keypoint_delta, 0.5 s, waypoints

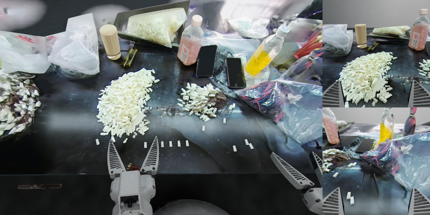R 453 530 113, -1 47 88, 100 -2 2, 119. L -54 495 141, -9 40 91, 100 2 9, 119. Base. Camera 639, 5 88 46, 100 -5 0

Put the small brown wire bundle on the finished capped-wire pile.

R516502464509498507509498495 L500500500500500500500500500 B525499524
